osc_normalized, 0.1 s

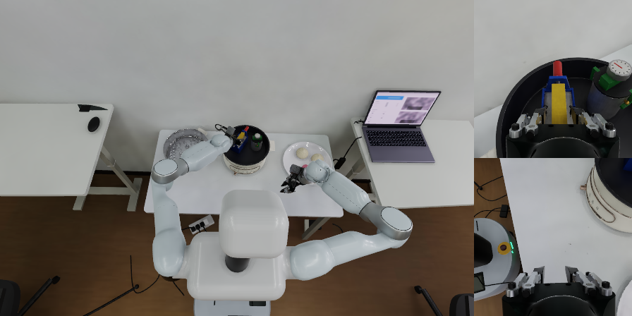R 421 -246 202, 10 36 -93, 96 -27 0, 35. L 761 -20 174, 59 -35 -72, -52 -86 -1, 35. Camera -128 10 1465, 50 -1 -86, 0 -100 1

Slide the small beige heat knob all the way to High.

[-0.003, 0.000, -0.002, 0.000, 0.000, 0.000, 0.14, 0.001, 0.000, -0.004, 0.000, 0.000, 0.000, 0.03]
